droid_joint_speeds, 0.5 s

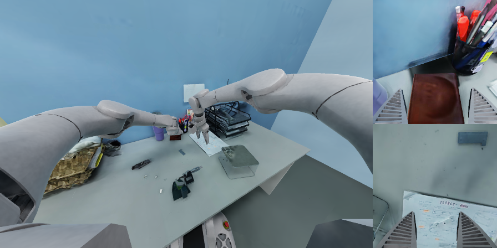R joints 31 -5 -128 -55 19 -5 68, 504 -100 98, 16 -19 -97, 77 64 0, 79. L joints -16 17 123 -58 -134 7 34, 662 125 46, 70 3 -72, 5 -100 0, 118. Base. Camera -120 26 603, 86 0 -50, -1 -100 -1

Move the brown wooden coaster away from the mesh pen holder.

[0.00, 0.00, 0.00, 0.00, 0.00, 0.00, 0.00, 0.34, 0.13, -0.14, 0.01, 0.32, 0.02, 0.07, -0.14, 0.00, 0.000, 0.000, 0.000]
